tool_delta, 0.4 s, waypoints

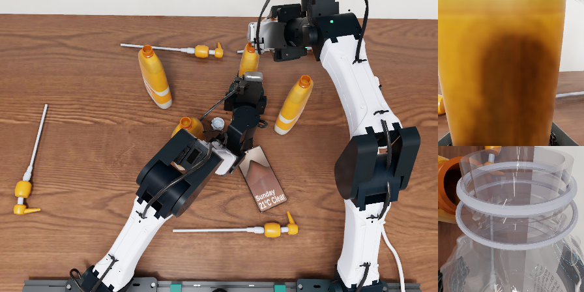R 139 703 552, -37 75 55, -11 -62 77, 69. L 89 820 508, 11 3 99, 99 1 -11, 40. Camera 916, 2 93 36, 100 -2 0

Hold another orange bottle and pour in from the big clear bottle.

R496521473491474471459 L500500500500500500460
